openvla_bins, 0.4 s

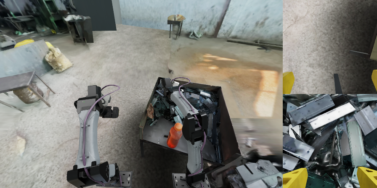R 250 1 901, 41 3 91, 85 35 -39, 60. L -206 119 667, 3 33 94, 100 -1 -3, 94. Camera 845, -2 -71 -71

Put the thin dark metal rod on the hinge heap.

128 128 128 128 128 128 161 128 128 128 128 128 128 255
